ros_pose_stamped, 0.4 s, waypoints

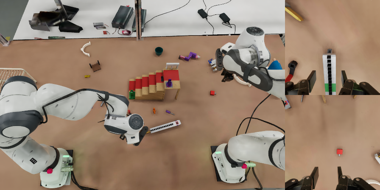R 402 -485 286, -1 0 -100, 99 -13 -1, 41. L 157 96 80, 15 22 -96, -84 55 0, 54. Camera -157 -10 1206, 44 0 -90, -2 -100 -1
right_pose: {position: {x: 0.4022, y: -0.4854, z: 0.2857}, orientation: {x: -0.753, y: -0.658, z: 0.004, w: 0.003}}
right_gripper: {position: 0.0411}
left_pose: {position: {x: 0.1574, y: 0.0956, z: 0.0804}, orientation: {x: -0.471, y: 0.872, z: 0.062, w: 0.119}}
left_gripper: {position: 0.0538}

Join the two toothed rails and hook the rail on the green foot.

right_pose: {position: {x: 0.4026, y: -0.4856, z: 0.2858}, orientation: {x: -0.753, y: -0.658, z: 0.003, w: 0.003}}
right_gripper: {position: 0.0406}
left_pose: {position: {x: 0.1605, y: 0.0986, z: 0.0441}, orientation: {x: -0.473, y: 0.870, z: 0.076, w: 0.115}}
left_gripper: {position: 0.0537}
